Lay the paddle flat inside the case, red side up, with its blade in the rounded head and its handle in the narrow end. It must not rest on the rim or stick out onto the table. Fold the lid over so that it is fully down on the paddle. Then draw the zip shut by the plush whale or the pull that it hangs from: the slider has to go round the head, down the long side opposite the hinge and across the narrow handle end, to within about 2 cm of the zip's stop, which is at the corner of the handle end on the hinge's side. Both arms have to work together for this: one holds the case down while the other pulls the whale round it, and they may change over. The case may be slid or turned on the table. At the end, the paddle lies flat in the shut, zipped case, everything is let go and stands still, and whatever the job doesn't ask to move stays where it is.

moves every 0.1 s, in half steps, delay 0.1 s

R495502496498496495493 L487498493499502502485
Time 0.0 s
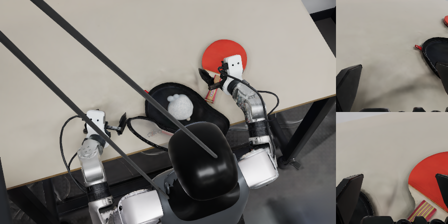C562 R531774432450529582586525544082e563766353 L455779395524533591597489479082e458770310

R488504492493492489493 L475496487497502503485
R475510481487482476485 L445488470495504507467
R463508474484474467488 L426482457493506508474
R456514468479466458482 L409480446492508510462
R454520462476464455488 L401478444493508508473
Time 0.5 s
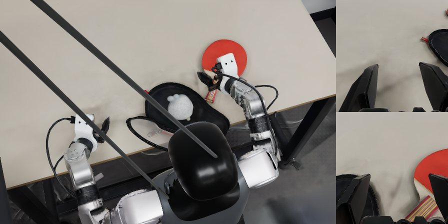C562 R527775429447542573584515552063e564763357 L445777389525538589597494475039e453766308

R455522461474464455485 L400478446493506508467
R459524460475468457490 L402478446495506509479
R473522469480476467494 L425478461497504508493
R485524476481484474500 L440482470500502506500
R496512488490494486500 L467488484
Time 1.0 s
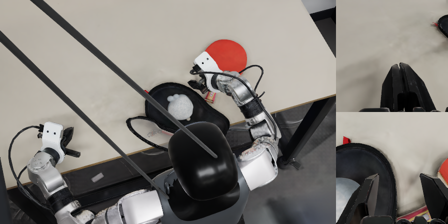C562 R518777422448568552571501570045e563755366 L427774378529544585595497469000e444757305

R499504496496498494500 L479490493
L488490498
R501496503 L487490500
R502496505 L487490500
R502496505 L490490499
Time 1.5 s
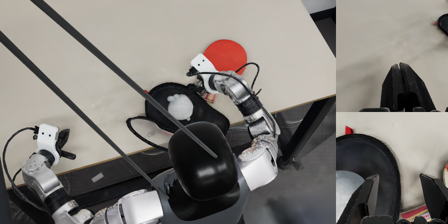C562 R517779421450572548569500572045e562753368 L425773377529544585595497469000e444756305

R502496505 L492494499
R501496503 L496496499
R501496503
R499496502
hold
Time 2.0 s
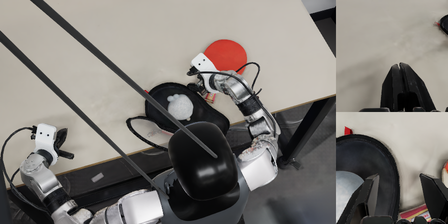C562 R517779421450571548570500572045e562753368 L424772377528543586595499469000e443755305

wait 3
R500510500
R501520498
R499542496500500500491
R501562492498500499491
R501546496501500498495
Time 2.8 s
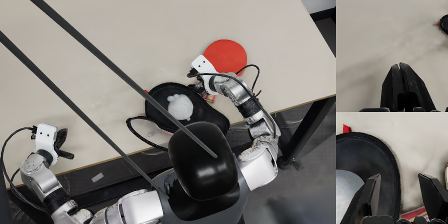C562 R517782421449571548570501572039e562755367 L424772377528544585595499469000e443755305

R503540499
R501540498
R501540496
R501536496
R501532496
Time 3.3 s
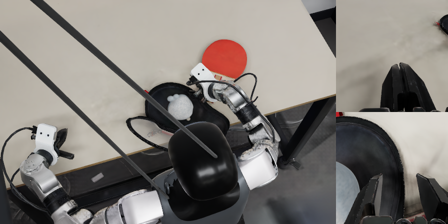C562 R518791421449571549570500572037e562758364 L424772377528544585595499469000e443755305

R499530497
R499520497
R499518496
R500520494
R500524494
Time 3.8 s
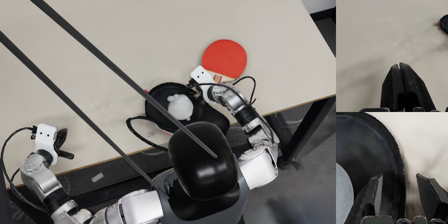C562 R518794421450571549570500571037e562759363 L424772377528544585595499469000e443755305

R499520496
R502520494
R503522492
R503520491
R504520489495500496500
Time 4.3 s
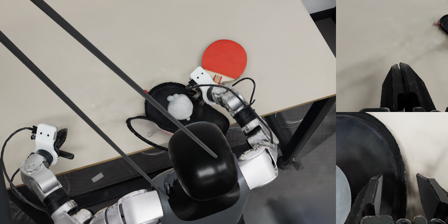C562 R517795422448569550569500572037e562760362 L424772377528544585595499469000e443755305

R505520487495500496500
R505520487495500496500
R504520489495500496500
R506520489493500495500
R506518489492500497500
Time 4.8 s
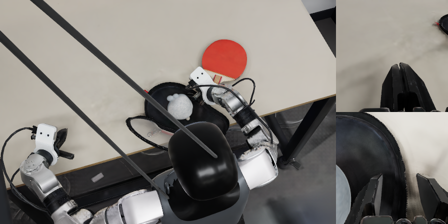C562 R517795422448569551569499572037e561760362 L424772377528544585595499469000e443755305

R506518489492500497500
R506518489494502498500
R506518489495502496500
R506516489495502496500
R506516489493500495500
R506518489492500497500
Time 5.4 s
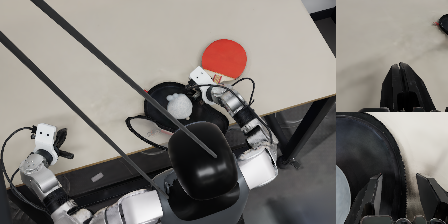C562 R516795422448569551569499572037e561760362 L424772377528544585595499469000e443755305

R507518487492500497500
R506516489495502496500
R506518489495502496500
R506516489494500498491
R506514489494500498491
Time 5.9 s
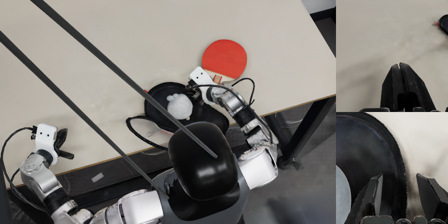C562 R516795422448569550569500572035e561760362 L424772377528544585595499469000e443755305

R505510491495502496484
R508508494495502496488
R510508497495504496487
R504508495494502498492
R502508494494500498492
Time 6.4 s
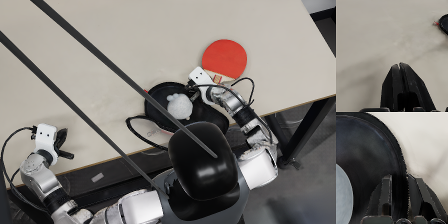C562 R516795422449569550570499572015e561760363 L424772377528544585595499469000e443755305

R501508492494500498495
R499508491494500498490
R499508491496500499493
R499508491
R499508491
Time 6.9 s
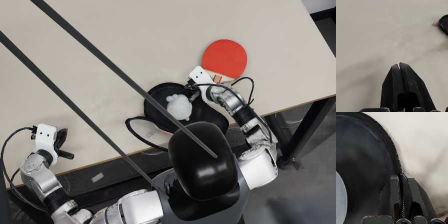C562 R517795422450570551570499571003e561760363 L424772377528544585595499469000e443755305

R499508491
R498506493
R500506494
R499506496
R499506496
R499506496
R501504496
R501504496
R501504496
R501506496
R501506496
R501504496
R501506496
R490504499498494499498
R480502502498488499498
R459500507498476499498
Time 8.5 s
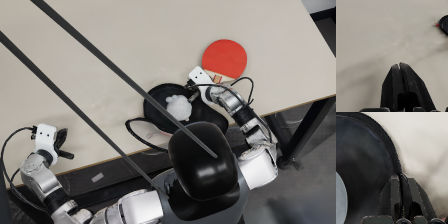C562 R515795422449570549569499573003e560759364 L424772377528544585595499469000e443755305

R444500510498468499498
R432502512501462498498
R429502515503458499498
R433502516503460499498
R440504515503462499498
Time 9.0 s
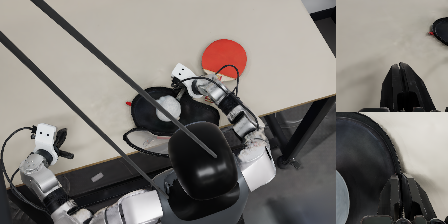C562 R501795423437571531547502588003e550753370 L424772377528544585595499469000e443755305

R462506512503474497514
R478504509505482498506
R499500508505492498515
R504496506503496497511
R507476509501496498511
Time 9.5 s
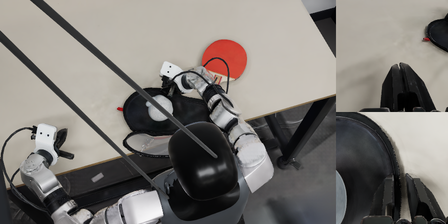C562 R493795424433571522533501595015e536744374 L424772377528544585595499469000e443755305

R507474505503498499505
R509456505e556518503
R505424510510498501500e570514506
R499396508510498501500
R490400511511496506500
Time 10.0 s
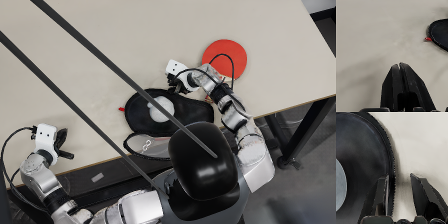C562 R498792423436574520534504594023e544747374 L424772377528544585595499469000e443755305

R488420509509496505500
R490442511511496506500
R488454515511498506500
R488462515510498508500
R490468516511498506500
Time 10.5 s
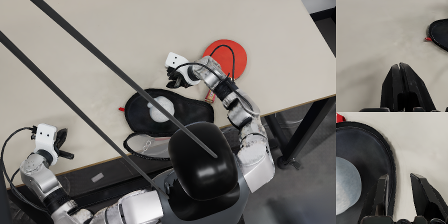C562 R498784423436574519533504594023e547744376 L424772377528544585595499469000e443755305

R490468518511498506500
R490468518511498506500
R493474514509500505500
R497484509505500504500
R498490506
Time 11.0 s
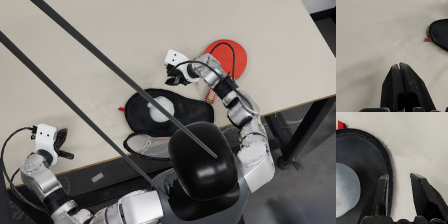C562 R497781424434572521532501595023e547743376 L424772377528544585595499469000e443755305

R497494503
hold
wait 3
R506496489
R511490481
R521478459
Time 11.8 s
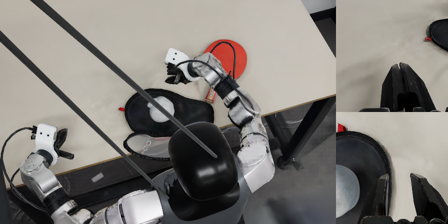C562 R498779424434571522532500595023e549744376 L424772377528544585595499469000e443755305

R525472441
R521474423499496497540
R507476420499494497540
R506482428498494495526
R506490458497498497507
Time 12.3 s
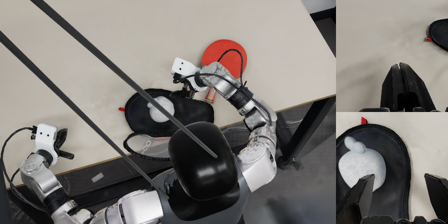C562 R502774411434573521530500595059e559747373 L424772377528544585595499469000e443755305

R504498465498498495521
R501506466498498495520
R500506464498498495511
R500506470
R500506475497500497500
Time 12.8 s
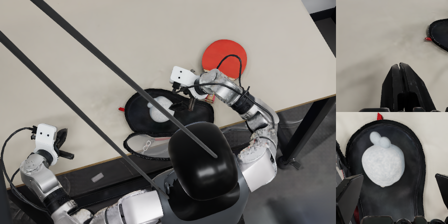C562 R502773404436575519528500596081e560748372 L424772377528544585595499469000e443755305

R502508484
R499508485
R497510484497500497500
R496510482e500498500
R498510482498498495500e502498501
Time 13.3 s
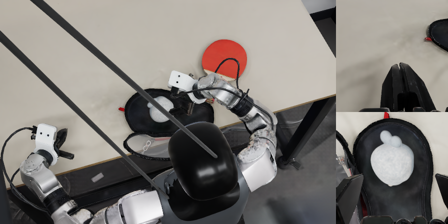C562 R501773400437576518527500596081e559749372 L424772377528544585595499469000e443755305

R497508484
R498506493
R501506496
R501504498
R501504498
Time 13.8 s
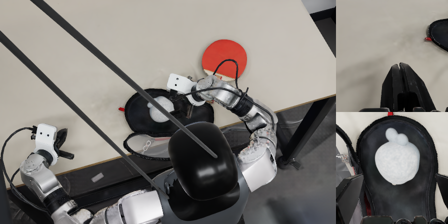C562 R501774398438577517526500597081e559748372 L424772377528544585595499469000e443755305

R501504498
R501504498
R501504498
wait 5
R497510503
R492520506
R481540512
R475554517
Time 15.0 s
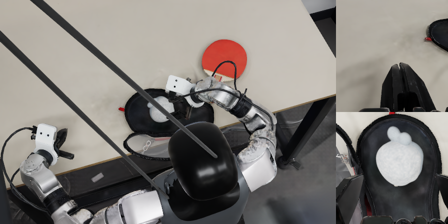C562 R499776398438577516526501597081e559750371 L424772377528544585595499469000e443755305

R482540515
R483536513
R481532510
R478532507
R484528509
